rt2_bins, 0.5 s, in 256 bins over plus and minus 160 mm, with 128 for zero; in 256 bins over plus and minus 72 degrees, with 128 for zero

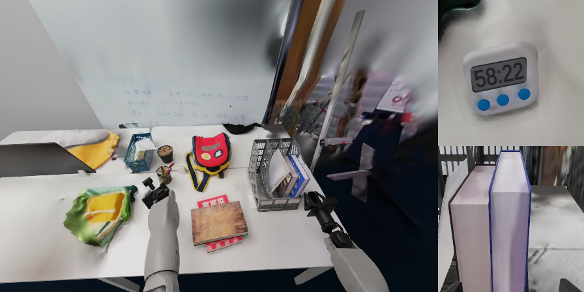R 583 -374 213, 100 9 -2, 9 -100 0, 51. L 657 426 93, 49 56 -66, 76 -65 1, 88. Base. Camera 159 59 913, 74 0 -67, 0 -100 0

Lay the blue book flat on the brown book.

0 169 127 134 128 127 128 108 128 128 128 128 128 128 1 128 128 128
